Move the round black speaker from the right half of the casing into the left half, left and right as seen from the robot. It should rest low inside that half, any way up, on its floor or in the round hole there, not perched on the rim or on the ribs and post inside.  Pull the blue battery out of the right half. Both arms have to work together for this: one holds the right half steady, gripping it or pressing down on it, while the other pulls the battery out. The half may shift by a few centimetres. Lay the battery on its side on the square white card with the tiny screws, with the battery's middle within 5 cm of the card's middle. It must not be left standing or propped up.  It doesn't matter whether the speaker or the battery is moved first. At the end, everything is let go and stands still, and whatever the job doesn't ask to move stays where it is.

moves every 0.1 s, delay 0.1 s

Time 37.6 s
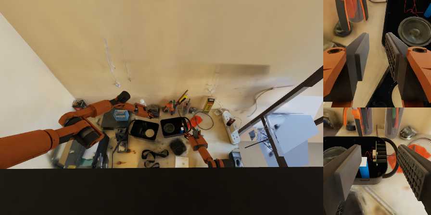C556 R547720353485554583598500518043e584648215 L492726382564574521531500405020e421614308 E500556

R497507497e492508495 L504504501500502500500
R496505497 L505503501
R496506497 L505505501500502500500
R496505497 L506503501
R497506498 L504504501500502500500
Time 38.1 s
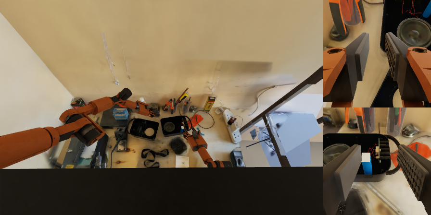C557 R545716350485553583598500519043e580646211 L494721381564574519528500404020e422611308 E500556

R497504498501499500500 L504503500
R497505498 L503504501500502500500
R497503498 L504502501
R498505498 L503503501
R498504498 L503502500500501500500
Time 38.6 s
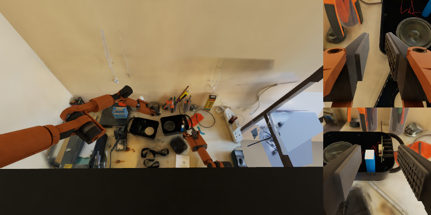C556 R539715349485552584598499518043e574647209 L492720382565574516524500403020e418611310 E500556

R498503498 L502503500
R498503498 L503503501500502500500
R498503499 L504502500
R498505499 L503504501
R498503498 L503503500500501500500
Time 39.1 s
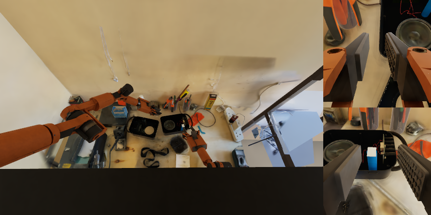C556 R540714351485552584598499518043e575647210 L496718384566574515522500402020e421611313 E500556

R498504498 L504503500500502500500
R498503499 L503502501
R499503499 L501502501
hold
hold
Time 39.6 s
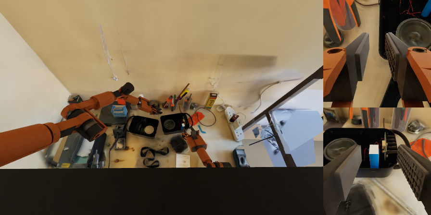C557 R539710348483552583598499520043e576644207 L496714381565574515522500402020e423607309 E500556

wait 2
R499506502 L503506500
R497511504 L506511500
R498509503 L504509500
R498509504 L504509500
R497512505 L506511501
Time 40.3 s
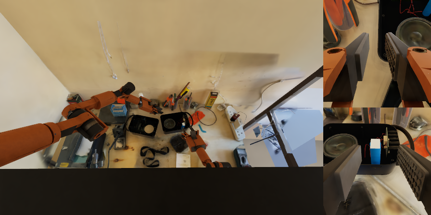C556 R538707351485553583598500518043e573642210 L498711385566574513520500402020e423604315 E500556

R496514505 L507513501
R496513504 L506512501500501500500
R498508503 L504508500e501512499
R499507503 L504507500
R498506504 L505508500
